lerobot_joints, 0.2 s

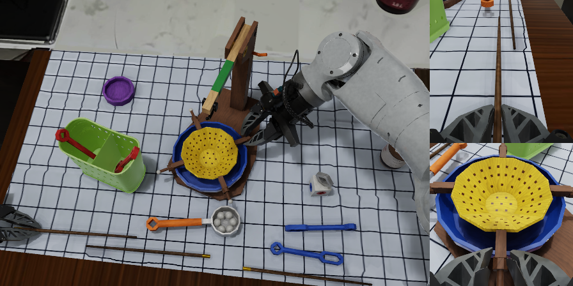R joints -20 -62 2 -52 36 -15 77, 450 -57 65, -31 63 -71, 90 44 1, 19. L joints 70 -9 -26 -66 -51 -46 -75, 232 368 14, 0 -83 -56, -100 0 0, 5. Camera 88 -12 806, 42 3 -91, 8 -100 0
{"right_j1.pos": -20.1, "right_j2.pos": -62.2, "right_j3.pos": 1.5, "right_j4.pos": -51.6, "right_j5.pos": 35.5, "right_j6.pos": -15.3, "right_j7.pos": 77.2, "right_grip.pos": 24, "left_j1.pos": 70.1, "left_j2.pos": -9.2, "left_j3.pos": -26.3, "left_j4.pos": -66.2, "left_j5.pos": -51.1, "left_j6.pos": -46.5, "left_j7.pos": -74.9, "left_grip.pos": 7}

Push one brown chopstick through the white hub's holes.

{"right_j1.pos": -20.2, "right_j2.pos": -61.8, "right_j3.pos": 1.5, "right_j4.pos": -52.0, "right_j5.pos": 35.4, "right_j6.pos": -15.4, "right_j7.pos": 77.2, "right_grip.pos": 48, "left_j1.pos": 70.3, "left_j2.pos": -3.1, "left_j3.pos": -27.7, "left_j4.pos": -73.3, "left_j5.pos": -53.2, "left_j6.pos": -44.2, "left_j7.pos": -74.7, "left_grip.pos": 0}
